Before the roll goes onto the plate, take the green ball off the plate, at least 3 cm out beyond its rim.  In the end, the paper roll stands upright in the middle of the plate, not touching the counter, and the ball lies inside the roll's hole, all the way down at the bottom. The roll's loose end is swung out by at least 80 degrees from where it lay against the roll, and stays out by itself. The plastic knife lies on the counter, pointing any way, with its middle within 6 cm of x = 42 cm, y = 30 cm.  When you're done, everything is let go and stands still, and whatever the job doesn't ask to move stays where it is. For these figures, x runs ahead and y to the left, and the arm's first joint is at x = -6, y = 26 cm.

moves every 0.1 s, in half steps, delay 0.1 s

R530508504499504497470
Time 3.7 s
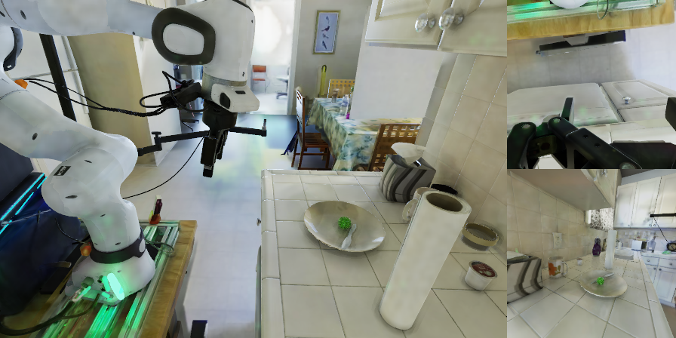C527 R479575384481598505511497599089e373500374

R559514507498506495470
R582520510497510492471
R597522513497512492481
R605520515496514494490
R606518516498514495500
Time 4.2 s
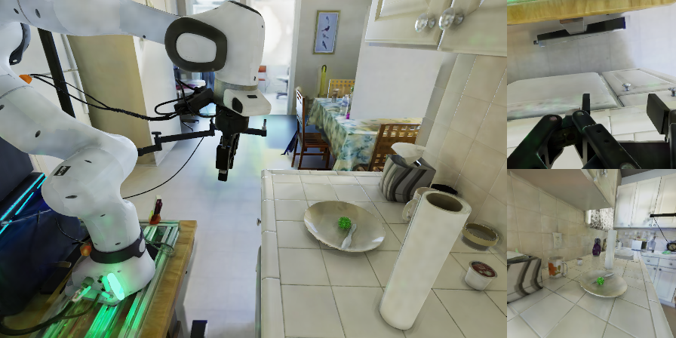C527 R488578385486599504514498599058e379497375

R608516516498516495500
R611518516499516493500
R608516516499516493500
R608518516499516493500
R608518516497516492500
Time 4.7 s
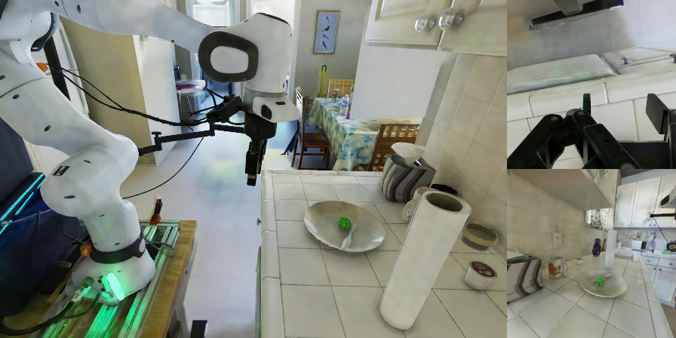C527 R506583387491600504521498598058e394491376

R608518516497514492500
R608518516497514492500
R610518513497514492500
R609518510495514493500
R610518508493514492500
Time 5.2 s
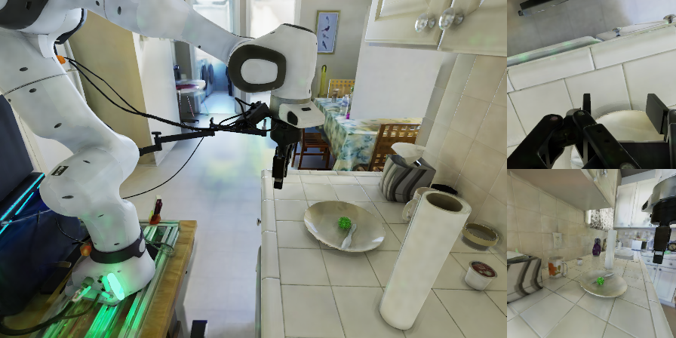C527 R523587390497600504529497596058e410488377

R612520509493514492500
R612520509493514492500
R612520509493514492500
R612520509494514490500
R607518509496514491500
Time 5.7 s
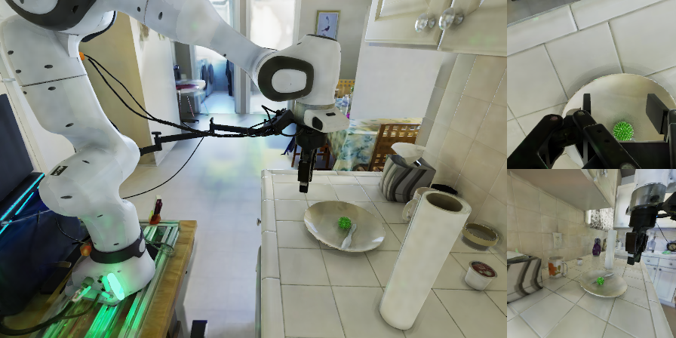C527 R540591392502600500536499593058e425488378

R582514506496510494500
R572510503496510496500
R566508502496508496500
R561504504496508494500
R556504504496508494500
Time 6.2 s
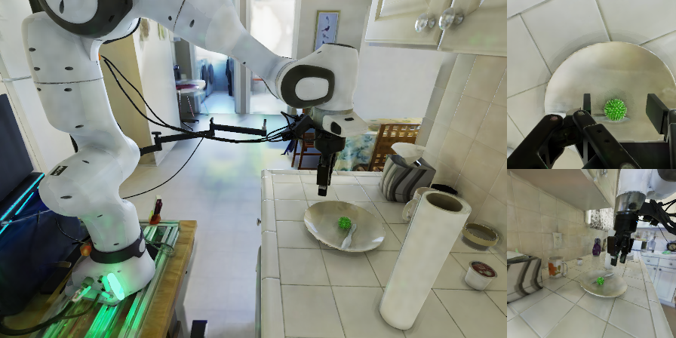C527 R553594393504600499540500591058e437490377

R547504504496506494500
R541502503496506496500
R537502503497506496500
R535500502497506496500
R535500502497504496500
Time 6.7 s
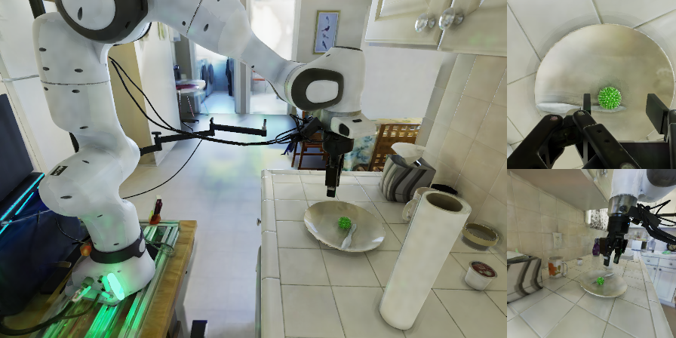C527 R559595394506600497543500590058e442492377

R533500501497504496500
R526500502
R521500502
R517498502
R513496500
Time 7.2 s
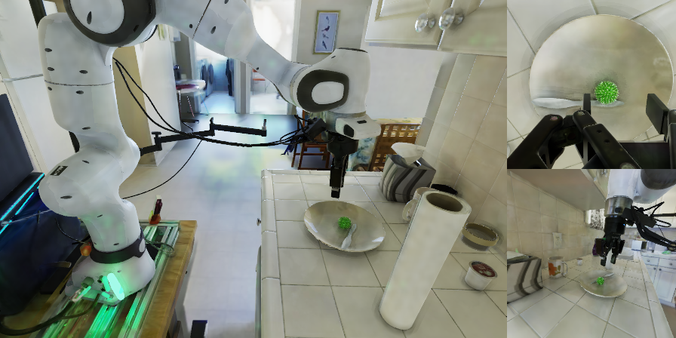C527 R561596394506600497544500590058e445492377

R513496500
R512496499
R511498501
R508498502
R504500500
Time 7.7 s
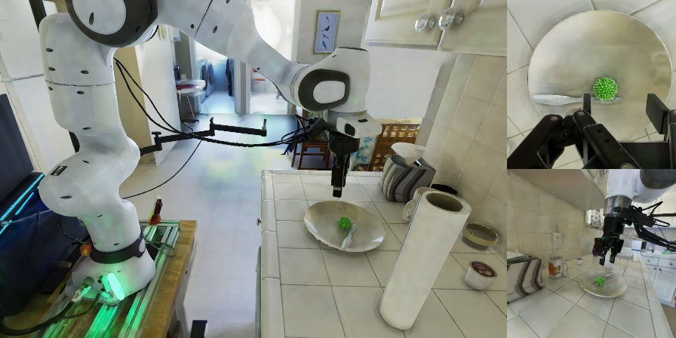C527 R563595394507600496544500590058e445493377

hold
hold
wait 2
R508528493502504501500
R516556486501508503500
R522576482503510504500
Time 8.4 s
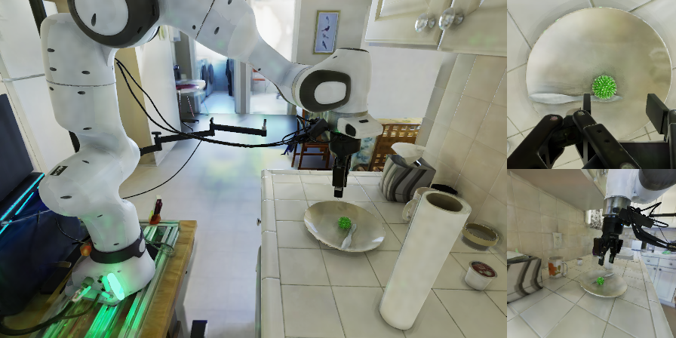C527 R564597394507600496546500589058e448494377

R523586480502510505500
R522580482502508505500
R521566486503508504500
R519550489501506503500
R515536492
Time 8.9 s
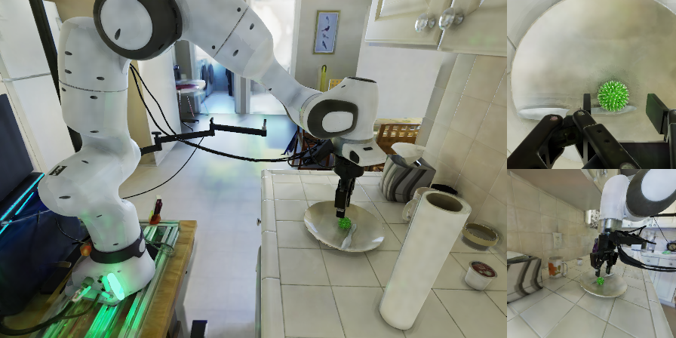C527 R567611391504600497550500586058e455497376

R510528494
R507522495500502500500
R504520496
R503518495
R503520495
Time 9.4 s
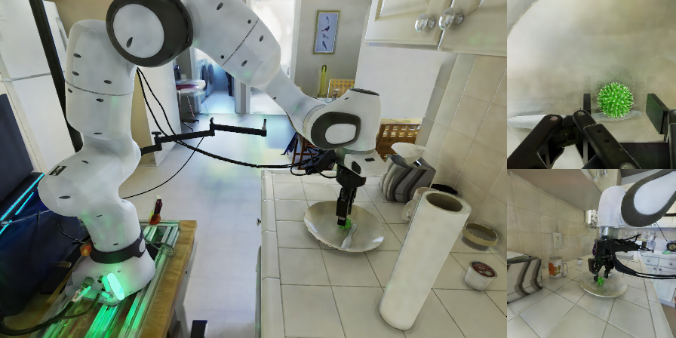C527 R569617391504600498552500586058e459499375

R501520494
R500518496
R500512496
R499506497
R497502496
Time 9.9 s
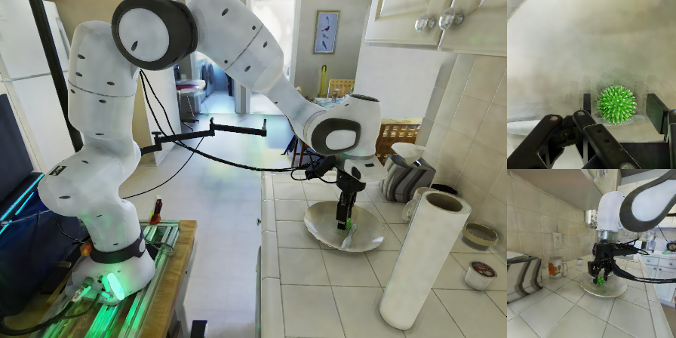C527 R569620391504600498552500586058e461500375

R497500496
R497500496
R497500496
R497500496500502500460
R498500499500502500460
R497500501500500500460
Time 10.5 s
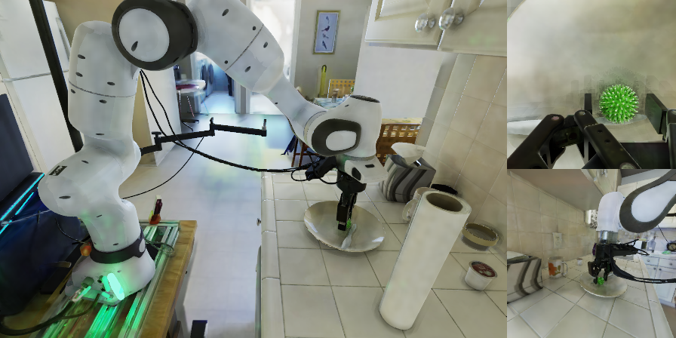C527 R569620390504600498552500585051e461500375

R496498503500500500460
R496498503500500500463
R497498501500500500472
R497498501500500500474
R497498501500500500474
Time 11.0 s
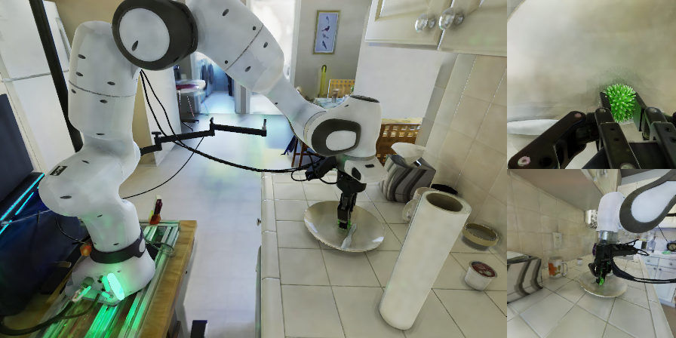C527 R569620390504600498552500585026e461500375

R497498501500500500474
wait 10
R491454504500496500490
R487408512500492500490
R466402532501478503490
R446414553500464504490
R444446553502464505490
R435478557502460505490
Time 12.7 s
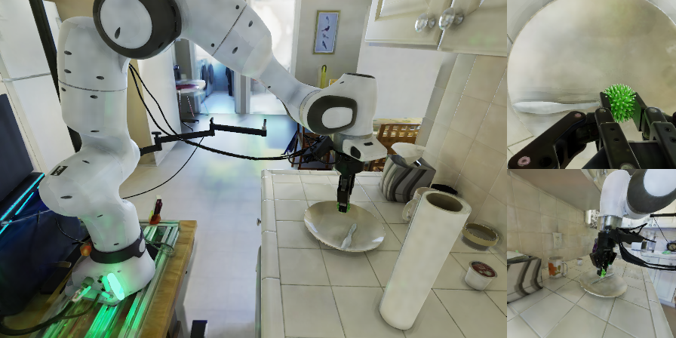C527 R567607394506600497544500590026e454496377

R430496559502454505490
R443502545502462505490
R443500552503460504490
R443498556504456502490
R454498546504462502490
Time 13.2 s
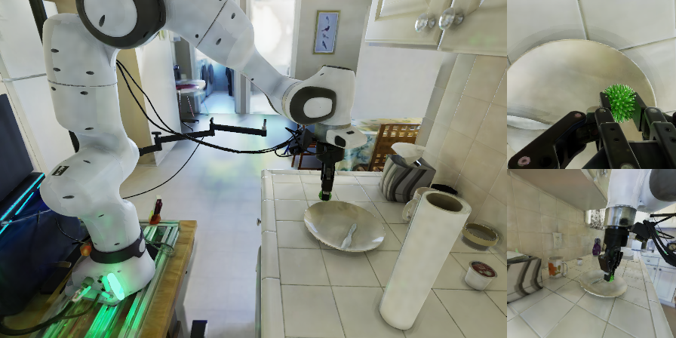C527 R556606404504600498522501597026e446493379

R451496553503460499490
R447496561503454499490
R459498551504462500490
R454506555504460500490
R454514555505458498490
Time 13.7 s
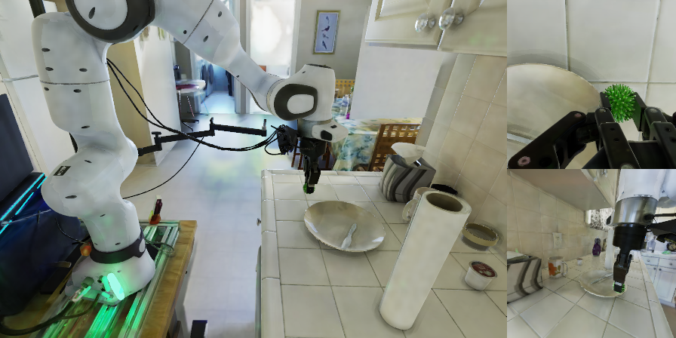C527 R546606414504600498499502600026e440491381

R462516548504462497490
R472528537503470499490
R482536527503478499490
R490540520503484499490
R500532513503488499490
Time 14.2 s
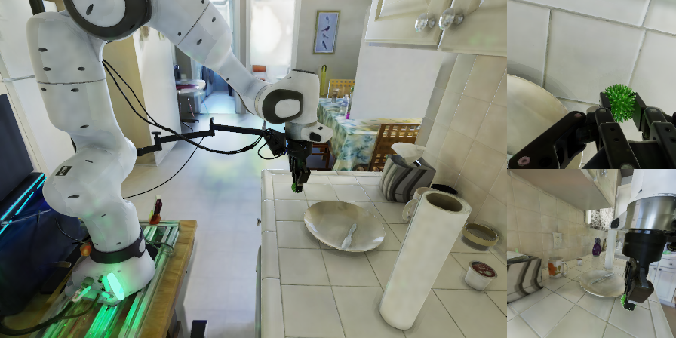C527 R539610421504600499482501598026e438490382

R505530512503490499490
R511530510503492499490
R512530511503492499490
R514530512503492499490
R515528510503492499490
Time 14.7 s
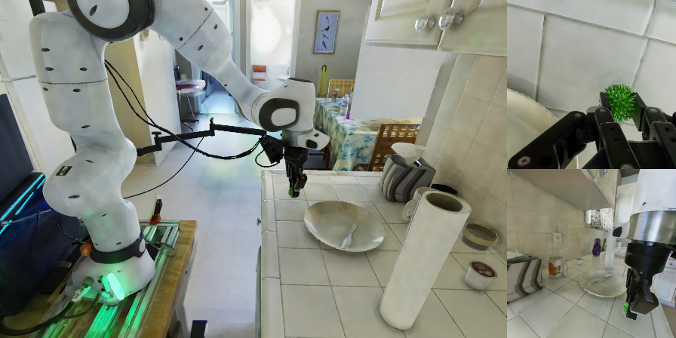C527 R537615421504600500481501598026e439491382

R515526510501494498490
R514526507501494498490
R514522507501494498490
R514516507
R514510507
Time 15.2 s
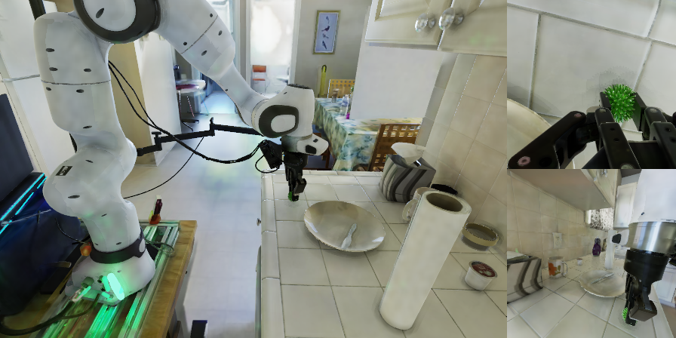C527 R537619422504600501480500598026e441491382

R516506508
R516506508
R514506507
R512504506
R511500505502496501529
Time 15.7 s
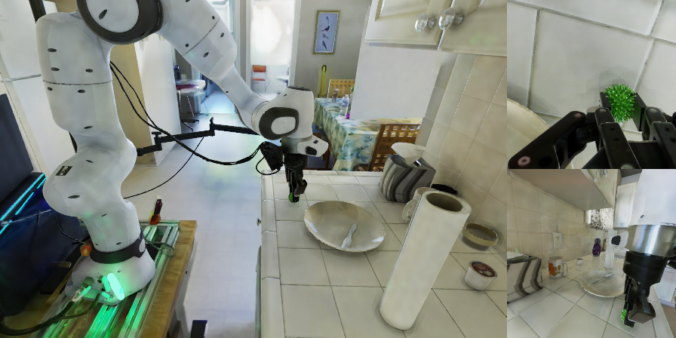C527 R538620422505600501479500598026e442492382

R509498505502498501529
R506498501499500502529
R501498498499500502521
R497498496499500502513
R496498496
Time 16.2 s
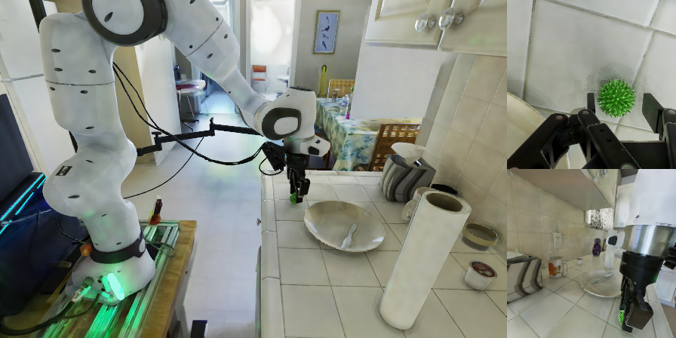C527 R540620423505600502478500597053e444492382

R496498496
R495498497
R495498497
R495498497
R496498498
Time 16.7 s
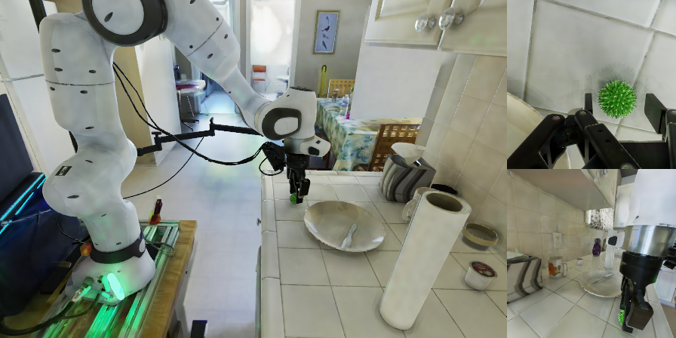C527 R540620423505600501478500597055e444492382

hold
hold
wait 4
R503452495500488500500
R505408491500474500500
R525392468498462504480
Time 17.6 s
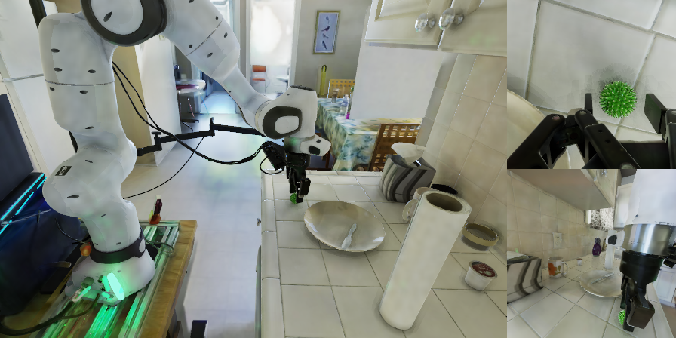C527 R540618422504600500474500597055e443492382

R540396448499456506480
R551434434500458509482
R558474429502462510492
R561500432503466513500
R564514436500466513500
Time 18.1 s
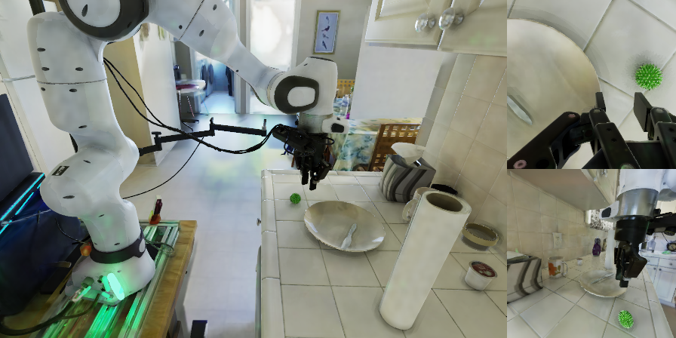C527 R547602410501600497450503586035e439491380

R570518437498466513500
R575518435497466510500
R576516433495466509500
R577514431495466509500
R573514436495468509500
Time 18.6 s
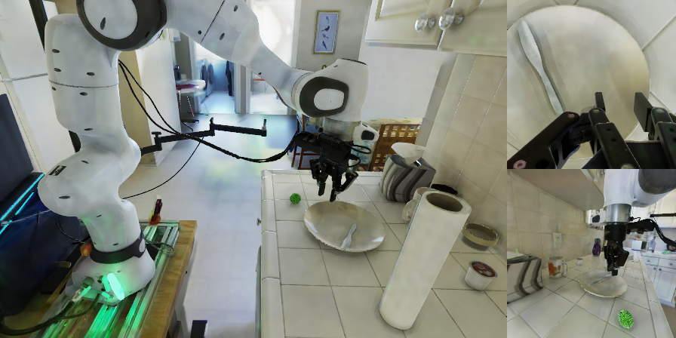C527 R558602394495600494431501572036e450494377

R560514456496476507500
R554514464497480505500
R547514470497482505500
R543514472498484504500
R539512475498486504500
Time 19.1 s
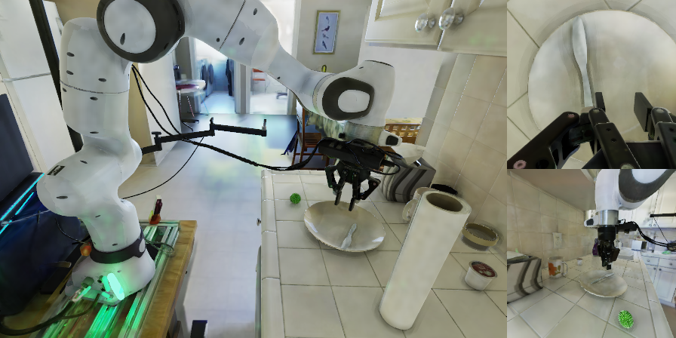C527 R565602386493599490422500563036e457498375

R535514480498488504500
R530514484499490502500
R528514485499490502500
R525514486499492502500
R525514486499492502500
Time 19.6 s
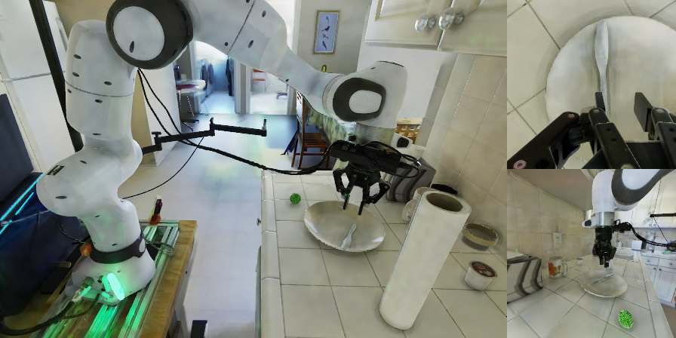C527 R569602382492599488418500557036e460500374

R524514488499492502500
R521514493
R517514497
R513514500
R513514502
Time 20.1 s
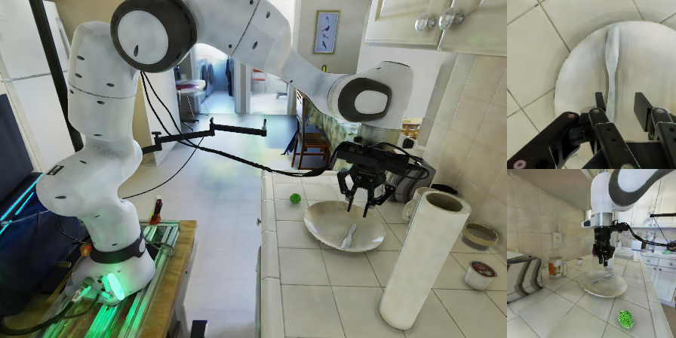C527 R571602380492599488416500554036e462501373

R511514501
R511514501
R511514501
R508510502
R507506504
R504502504
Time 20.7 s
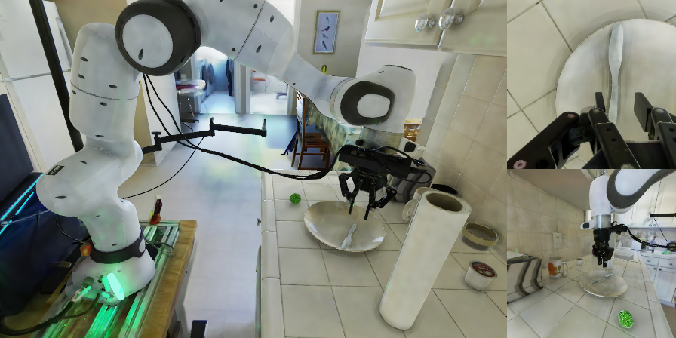C527 R572604379491599488416499554036e463502373

R503498504
hold
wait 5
R494528499
R489548499498500499500
R485566499
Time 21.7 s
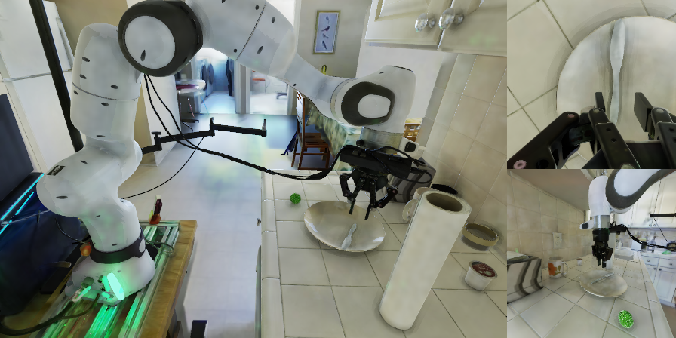C527 R572605380491599488415499553036e464502373

R487558500
R487552500
R489544499
R492538498498504499500
R492536498
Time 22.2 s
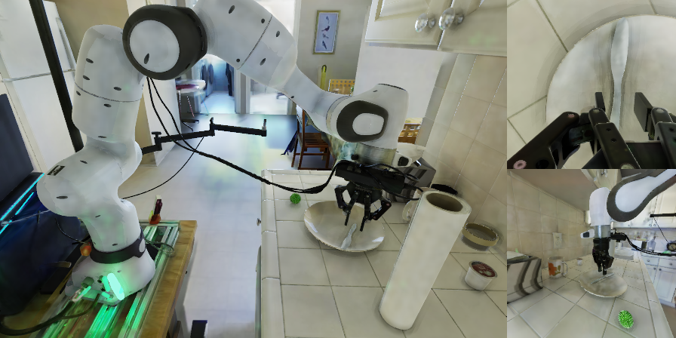C527 R571614379491599487415499552036e466504373

R494532499
R494530499
R494528499
R494528499
R494526499
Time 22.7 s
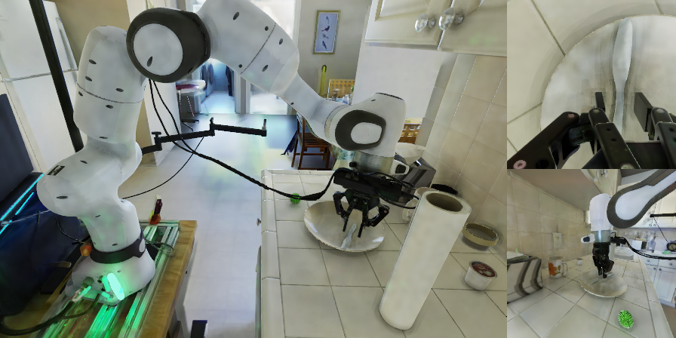C527 R570618379490599487415499552036e467505373

R495520502
R495514502
R496510503
R496508503
R496508503
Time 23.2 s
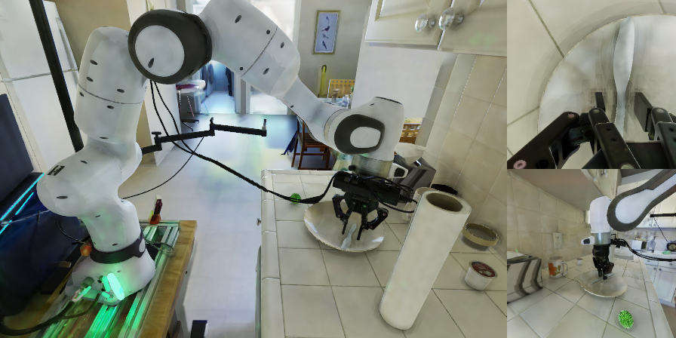C527 R570620378490599487415499552036e467505373

R495508502
R496506500498502499465
R497502501500502500465
R498498499500502500467
R500498500500500500476
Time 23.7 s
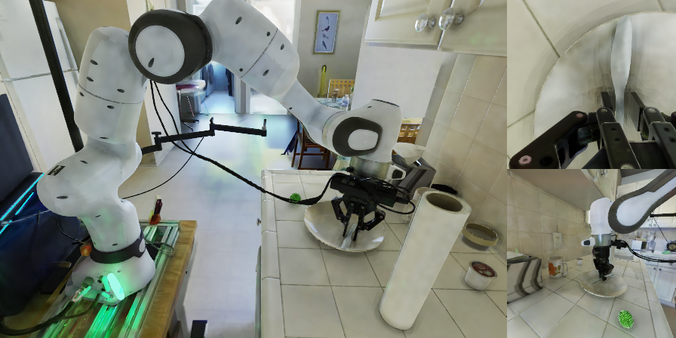C527 R570621379491599486416500554019e467505373

R500498500500500500486
R500498500500500500486
R500498500500500500486
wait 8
R496456500500494500490
R491414500500488500490
R462410501505484498490
R428420504507480499490
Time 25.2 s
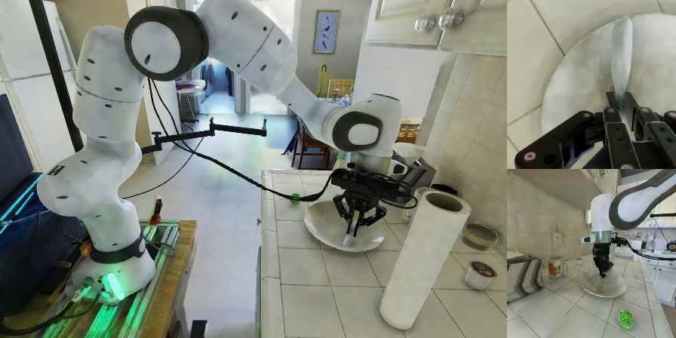C527 R570616378493599486415502552014e465503373

R407446507511482501490
R387474506513482502490
R383490506513484500490
R387500506514484498490
R387506506515484496490
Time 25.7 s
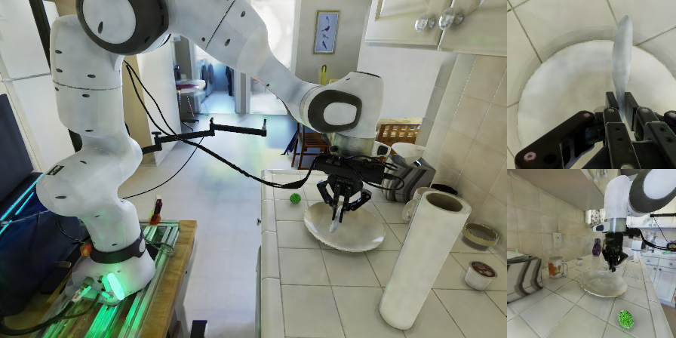C527 R557607379495599489410500545014e450495374

R388508509514482494490
R393508509514482494490
R397520509513484493490
R410530506512484495490
R431530503509488496490
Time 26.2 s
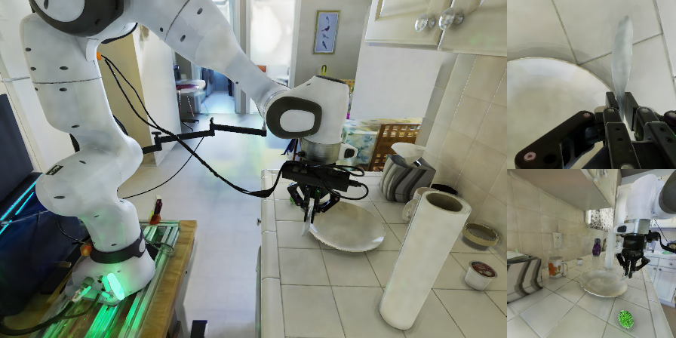C527 R539609381498600496407499537014e435489376

R456536503508490497490
R477538502506494496490
R490538502505494498490
R496528500505496498490
R501526503505496498490
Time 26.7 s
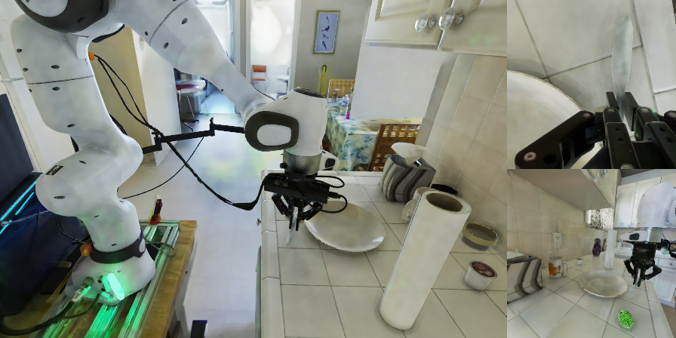C527 R531616381499600498406500534014e430488377

R505526503
R505528503
R507528504
R507528504
R508528502
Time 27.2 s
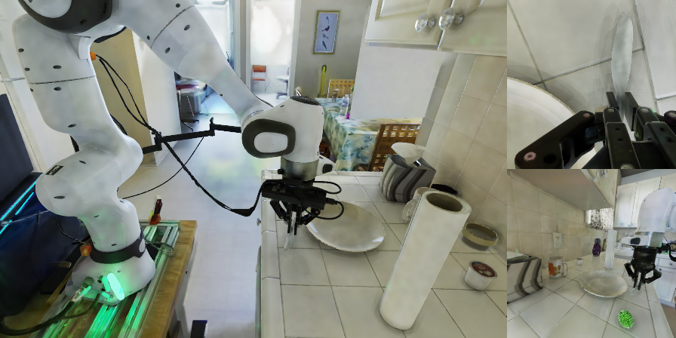C527 R531619381500600499406501534014e431489377

R508524502
R506520501
R506514501
R506510501
R506508501
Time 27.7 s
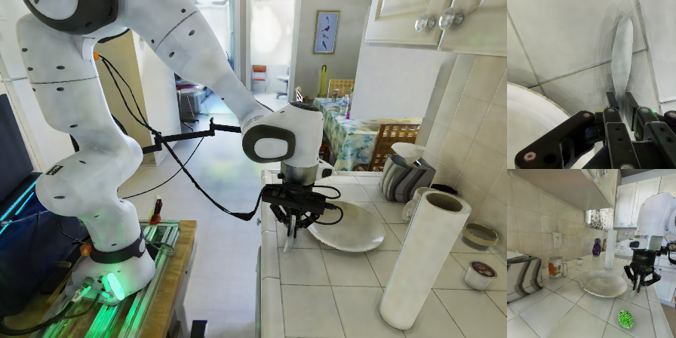C527 R531622381500600499406500534014e433489376

R506506501502496501521
R506506501502498501521
R505504503502498501521
R506502505502498501514
R506500505502500501505
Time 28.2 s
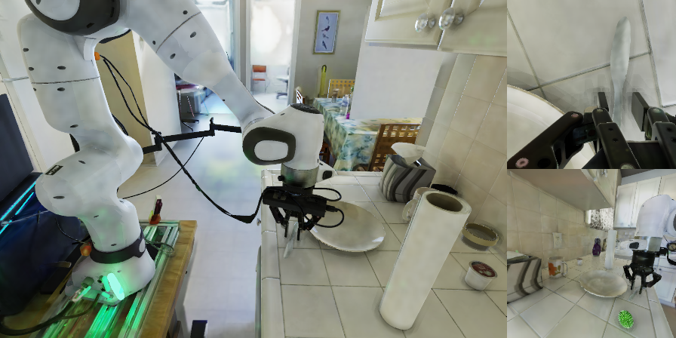C527 R531623380500600500405500533033e434489376

R506498505
R505498503
hold
hold
hold
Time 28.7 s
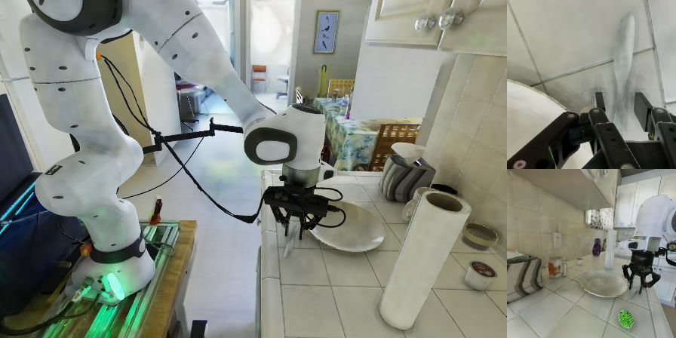C527 R532623381500600500405500532036e435489376

hold
R496498500
R496498500
R496498500
R496498500
R496498500
R496498500
R496498500
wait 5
R501448498
R502400496504500497500
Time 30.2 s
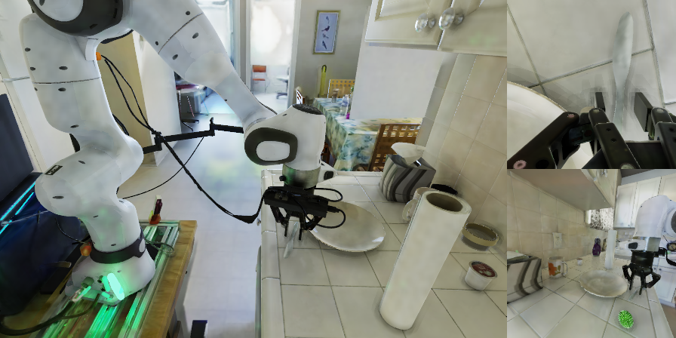C527 R532623381499600500405499533036e434489376

R506358492509502496500
R508334484513502491500
R507330477518502491500
R506336474521502490500
R509342473521502490500
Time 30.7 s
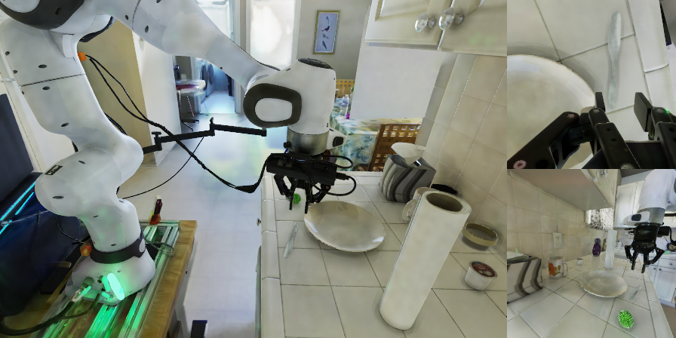C527 R533597380502600508407499536036e421488377

R514346473521502490500
R518350473520502492540
R523350471520502492540
R531354466518502491540
R537356458518504491532
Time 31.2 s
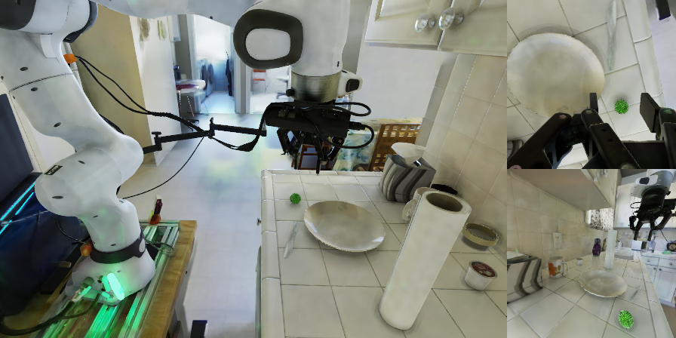C527 R535563376509597522408500539055e411488376

R555378436520504492523
R573398414520504492514
R584442401516502495506
R589480399513502497500
R591508405512500499500
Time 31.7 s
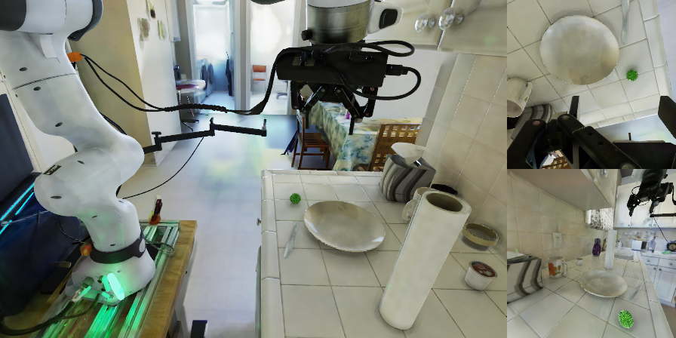C527 R542543365516594531409501542078e415488374

R575516426509500500500
R573516427507500499500
R571514422505500498500
R575510414505500498500
R563512424
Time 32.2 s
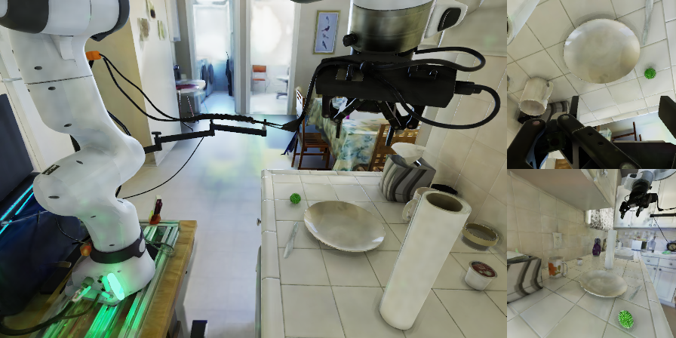C527 R553543353518591537410500543078e428488369

R566514422505500498500
R570516419507500499500
R573516414508500497500
R565516421
R560518425503500499500
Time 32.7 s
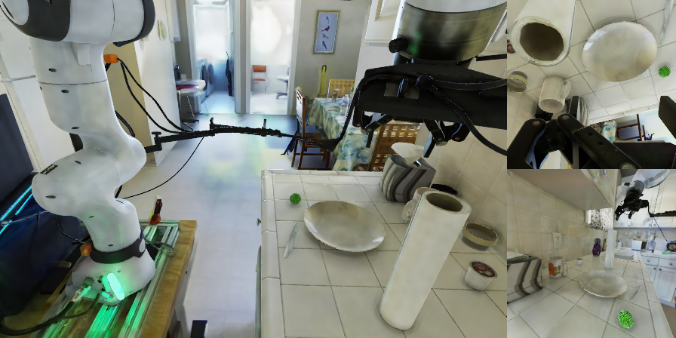C527 R562542341520589542410500544078e440491364

R556518434503500499500
R552516441
R546516445503500499500
R540518451
R534518455
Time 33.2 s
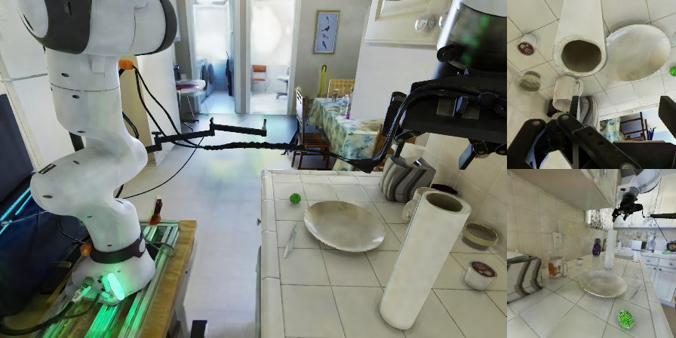C527 R569543333521587544410500544078e449495359

R531520460
R528518463500502500500
R528518463
R526520462
R522520464
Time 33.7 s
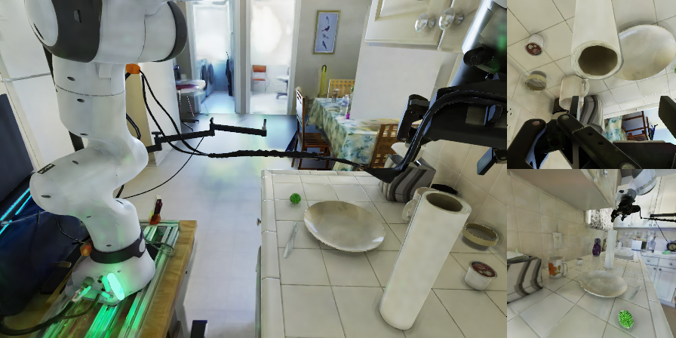C527 R572542329522586545410500545078e453498357

R519522471
R516522477
R513520478
R513520479
R513520479
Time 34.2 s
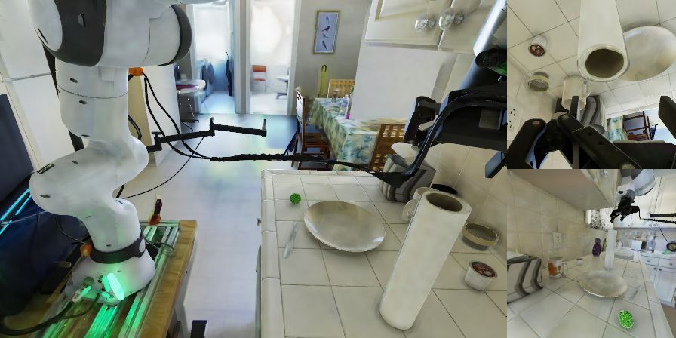C527 R573543328522586545411499545078e455499356

R511518483
R508514488
R505506494
hold
R499496502
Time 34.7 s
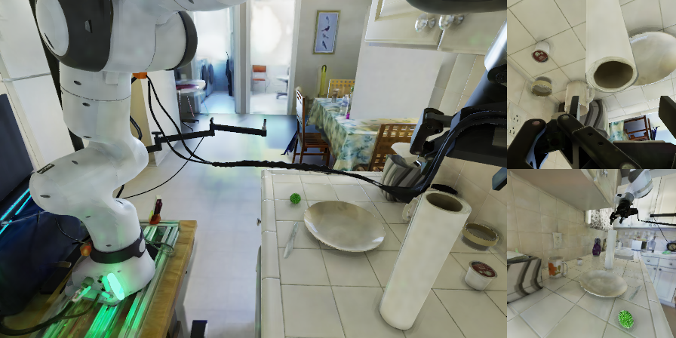C527 R575545325522587545411499545078e457501355

R499496502
hold
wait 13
R495524493501504498500
R492548485501508498500
R496562487501510498500
